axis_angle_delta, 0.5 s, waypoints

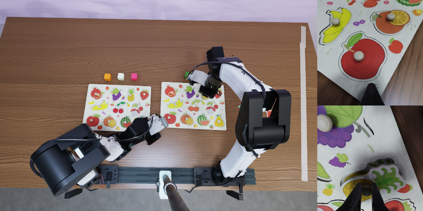R 359 -218 28, 2 0 -100, 88 -48 2, 11. L 204 -21 18, 42 -70 -58, -86 -51 0, 0. Camera 60 0 795, 29 -1 -96, 1 -100 1

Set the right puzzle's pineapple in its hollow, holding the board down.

right position: 0.0 0.3 0.0; rotation: 0.42 0.01 0.91 1.1; gripper: 0.5
left position: -0.7 1.1 -1.7; rotation: 0.75 0.66 0.11 4.6
